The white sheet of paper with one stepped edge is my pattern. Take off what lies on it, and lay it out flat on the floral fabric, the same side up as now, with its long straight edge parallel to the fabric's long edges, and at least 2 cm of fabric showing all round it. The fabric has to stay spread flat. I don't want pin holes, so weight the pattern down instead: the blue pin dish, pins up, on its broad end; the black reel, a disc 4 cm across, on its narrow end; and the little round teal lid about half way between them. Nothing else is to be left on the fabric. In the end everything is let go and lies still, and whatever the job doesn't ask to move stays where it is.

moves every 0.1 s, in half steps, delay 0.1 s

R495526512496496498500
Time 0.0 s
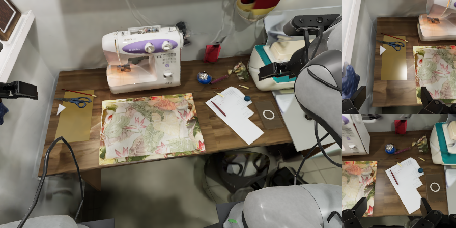C557 R579607355494586550599501512088e582565203 L401609333496588548599499511088e434564185

R492550524492492495500
R488574535488488493500
R485588545487486491500
R487586547487486491500
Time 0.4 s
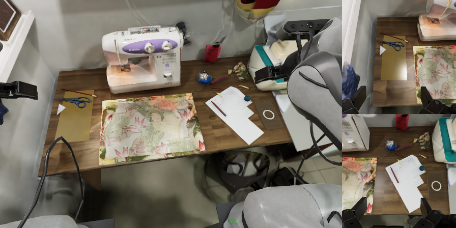C557 R578613356493588546599500514088e583562206 L401609333496588548599499511088e434564185

R489586549487486489500
R489586551487484489500
R489580547489484491500
R489582549487484491460
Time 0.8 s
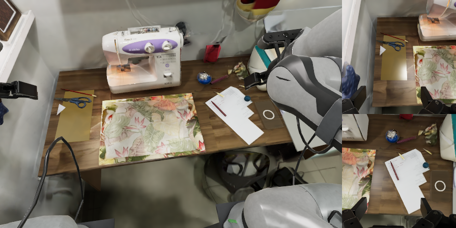C557 R575626362495592539598497520088e583552217 L401609333496588548599499511088e434564185

R489582551487484491460
R491576551489484491460
R490576555489484491460
R490578557486484493465
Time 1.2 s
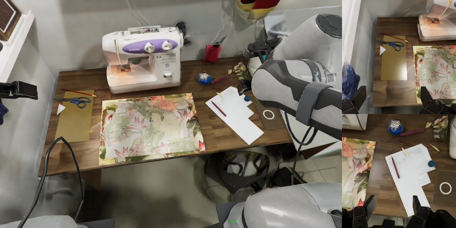C557 R573641367496595531596495528055e583543233 L401609333496588548599499511088e434564185

R490574555486484493475
R490578557486484493485
R490580559486484493495
R490576557488484493500
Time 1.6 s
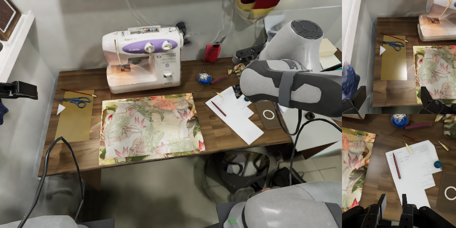C557 R571653372497597524594495534030e582538250 L401609333496588548599499511088e434564185

R488580559486484495500
R486582561486484495500
R486578559488484497500
R486582561488484497500
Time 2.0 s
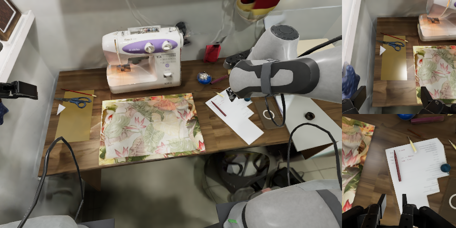C557 R570663377498599517591495541030e579537265 L401609333496588548599499511088e434564185

R486584561488484497500
R486580559488486497500
R486578559488486497500
R486572557490486499500
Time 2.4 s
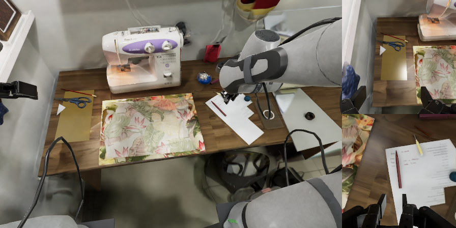C557 R568675382499600509588496548030e575538282 L401609333496588548599499511088e434564185

R486564553492488499500
R487554547492490499500
R487536537496492500500
R486528531496494502500
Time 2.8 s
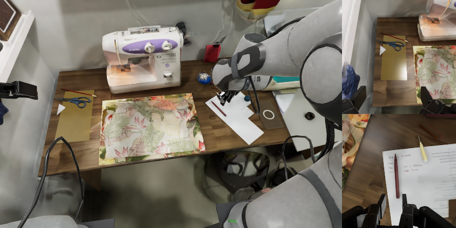C557 R568686388501600503585498553030e571543296 L401609333496588548599499511088e434564185

R486520527498494502500
R486516523498494502500
R489514521498494502500
R489514519
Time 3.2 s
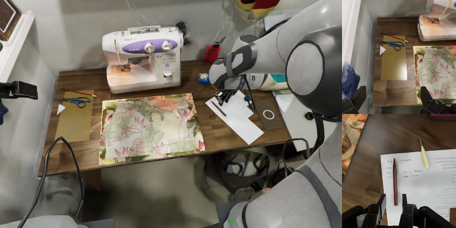C557 R567689390501600502584498554030e569545301 L401609333496588548599499511088e434564185

R489514517498496502500
R489514517496496502500
R491510515
R491506513
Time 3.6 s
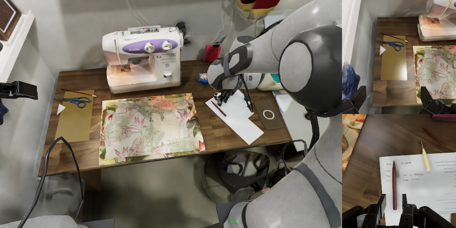C557 R567692392501600501583498556030e568547304 L401609333496588548599499511088e434564185

R491500509
R492496505
R492494505
R492492503
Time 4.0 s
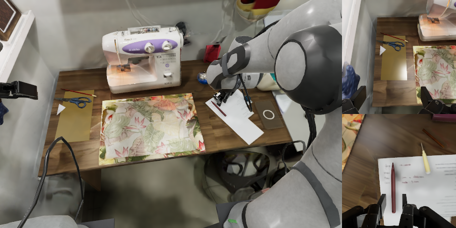C557 R566693392502600500583498556030e568548305 L401609333496588548599499511088e434564185

R494494502
R496496502
hold
hold
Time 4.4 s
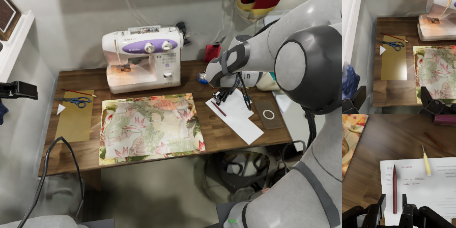C557 R565692393500600500582500557030e568548305 L401609333496588548599499511088e434564185

hold
hold
hold
hold
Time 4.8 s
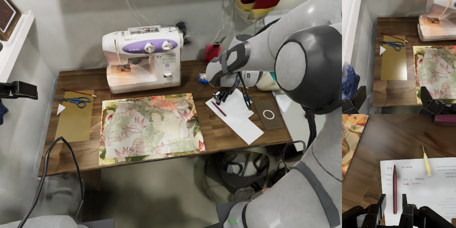C557 R565692393500600500583500556030e568548305 L401609333496588548599499511088e434564185

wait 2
R500516498
R500534496
R500532496
R500540500
R500538504
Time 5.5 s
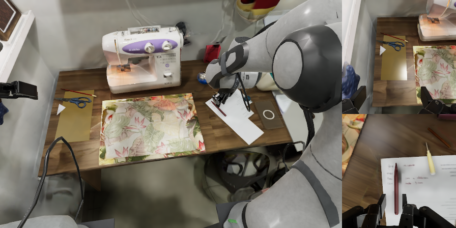C557 R565695391500600497583501556030e568549307 L401609333496588548599499511088e434564185

R501538508506500500500
R501534508506500500500
R501524510506500500500
R501520510506500500500
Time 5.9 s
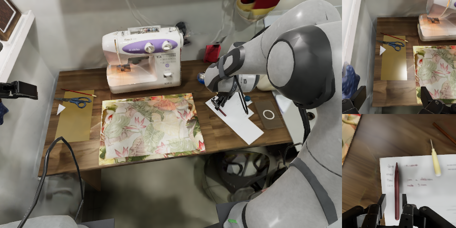C557 R565700391500600497583502556030e567551310 L401609333496588548599499511088e434564185

R501518512506500500500
R501520512506500500500
R501522512506500498500
R501522512506500498500
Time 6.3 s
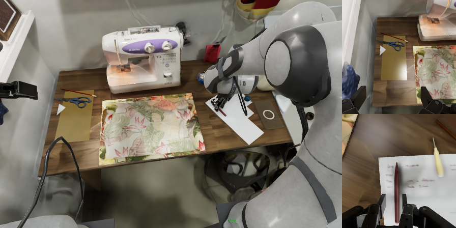C557 R565702390499600497583502556030e567552311 L401609333496588548599499511088e434564185

R501516514506500498500
R501510514506500498500
R501506514508500501500
R501504512508500501500
